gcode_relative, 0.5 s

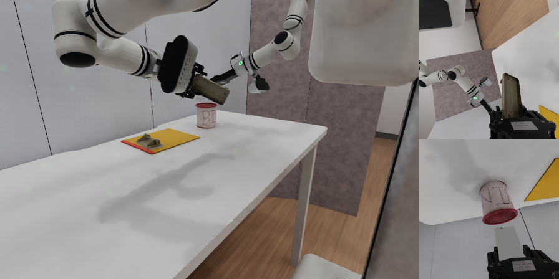R 517 -193 173, 89 7 -44, -1 99 13, 53. L 332 109 219, 7 -96 -27, 21 28 -94, 47. Camera -87 619 287, 57 -76 -32, -80 -60 0

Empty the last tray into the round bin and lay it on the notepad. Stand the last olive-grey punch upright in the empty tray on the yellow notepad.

T1 G91 G1 X-9.9 Y18.9 Z33.7 A24.6 B5.9 C-10.1 S13.3
T2 G91 G1 X0.0 Y0.0 Z0.0 A0.0 B0.0 C0.0 S3.4
